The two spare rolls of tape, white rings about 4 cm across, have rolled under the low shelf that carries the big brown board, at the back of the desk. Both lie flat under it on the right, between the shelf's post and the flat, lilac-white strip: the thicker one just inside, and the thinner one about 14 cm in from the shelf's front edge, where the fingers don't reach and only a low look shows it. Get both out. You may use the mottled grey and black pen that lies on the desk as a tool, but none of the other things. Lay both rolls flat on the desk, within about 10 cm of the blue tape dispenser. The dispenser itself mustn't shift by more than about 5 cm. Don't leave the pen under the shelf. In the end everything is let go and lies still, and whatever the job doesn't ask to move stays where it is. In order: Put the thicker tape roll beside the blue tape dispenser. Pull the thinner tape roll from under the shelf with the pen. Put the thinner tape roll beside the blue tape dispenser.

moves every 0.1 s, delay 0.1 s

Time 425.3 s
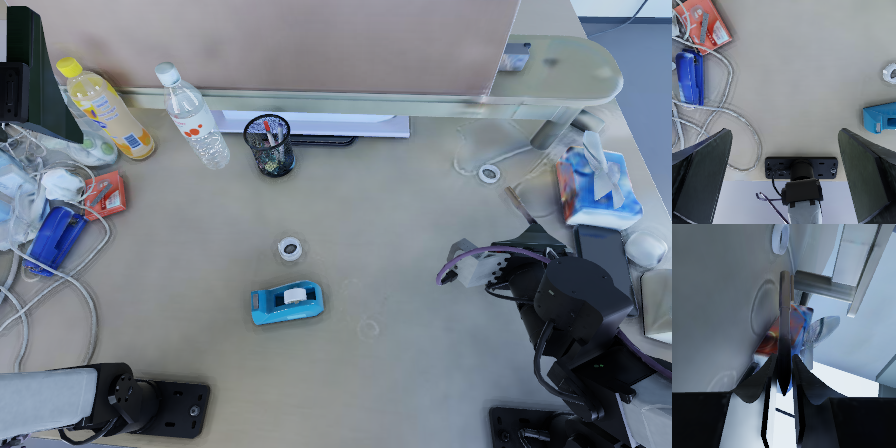C563 R581619305505537593506407537012 L423566311505590544600498493087

R485496508505508526490
R485493511506509528490
R484489514507509529490
R483487514508509530490
R482487514508509530490
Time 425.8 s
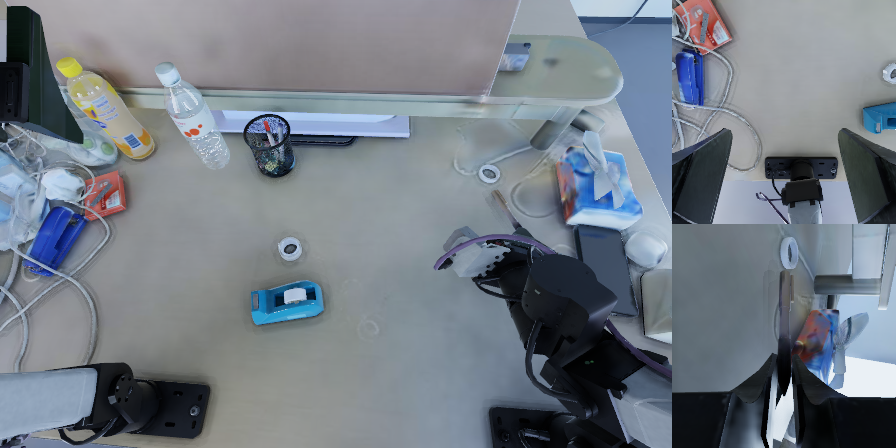C563 R577621305503537593531411534012 L423566311505590544600498493087

R482487514509510531490
R482486515509510531490
R482485516510510531490
R481484516510510531490
R480484516510510531490
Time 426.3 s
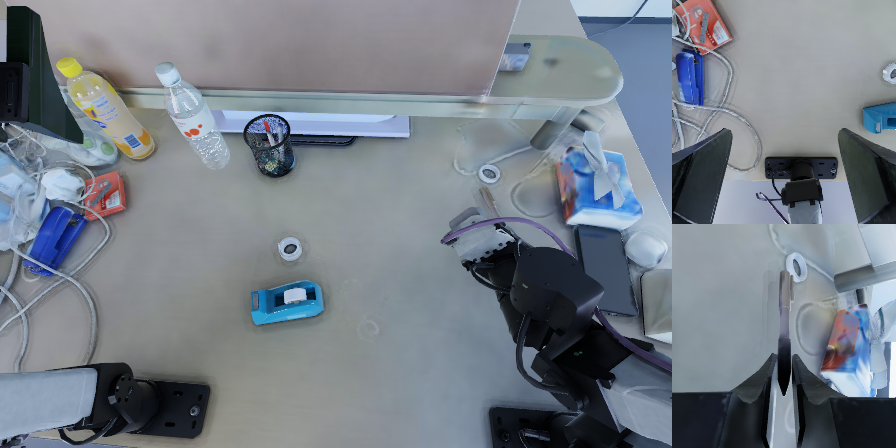C563 R572622307502534594564427524012 L423566311505590544600498493087

R480484516510509532490
R481484516510510532490
R481484516510510532490
R480484516510509532490
R480484516511509532490
